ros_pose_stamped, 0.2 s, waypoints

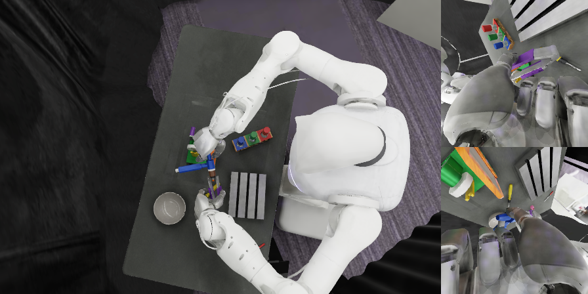R 466 43 208, -6 16 -98, -95 -31 1, 13, tips -47 -78 195, -46 -99 193, -28 -72 101, -7 -73 95, 13 -82 86. L 421 169 158, -39 -47 -79, 87 9 -48, 42, tips -51 65 197, -50 119 197, -26 75 101, -7 77 96, 12 80 85. Camera 393 244 1402, 3 -20 -98, -99 -14 0
right_pose: {position: {x: 0.4657, y: 0.0434, z: 0.2079}, orientation: {x: -0.806, y: 0.586, z: 0.073, w: 0.048}}
right_gripper: {position: 0.0131}
right_thumb: {thumb_x: -0.0465, thumb_y: -0.0780, thumb_z: 0.1951}
right_index: {index_x: -0.0459, index_y: -0.0991, index_z: 0.1928}
right_middle: {middle_x: -0.0279, middle_y: -0.0720, middle_z: 0.1012}
right_ring: {ring_x: -0.0072, ring_y: -0.0729, ring_z: 0.0950}
right_little: {little_x: 0.0134, little_y: -0.0815, little_z: 0.0863}
left_pose: {position: {x: 0.4214, y: 0.1694, z: 0.1583}, orientation: {x: -0.593, y: -0.738, z: 0.322, w: 0.003}}
left_gripper: {position: 0.0424}
left_thumb: {thumb_x: -0.0506, thumb_y: 0.0653, thumb_z: 0.1969}
left_index: {index_x: -0.0495, index_y: 0.1185, index_z: 0.1974}
left_middle: {middle_x: -0.0258, middle_y: 0.0751, middle_z: 0.1010}
left_ring: {ring_x: -0.0068, ring_y: 0.0775, ring_z: 0.0962}
left_little: {little_x: 0.0125, little_y: 0.0801, little_z: 0.0855}

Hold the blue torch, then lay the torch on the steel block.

right_pose: {position: {x: 0.4658, y: 0.0434, z: 0.2080}, orientation: {x: -0.806, y: 0.586, z: 0.074, w: 0.048}}
right_gripper: {position: 0.0000}
right_index: {index_x: -0.0458, index_y: -0.0988, index_z: 0.1926}
right_middle: {middle_x: -0.0280, middle_y: -0.0720, middle_z: 0.1012}
left_pose: {position: {x: 0.4245, y: 0.1605, z: 0.1622}, orientation: {x: -0.594, y: -0.738, z: 0.322, w: 0.002}}
left_gripper: {position: 0.0408}
left_index: {index_x: -0.0496, index_y: 0.1186, index_z: 0.1974}
left_middle: {middle_x: -0.0258, middle_y: 0.0751, middle_z: 0.1011}
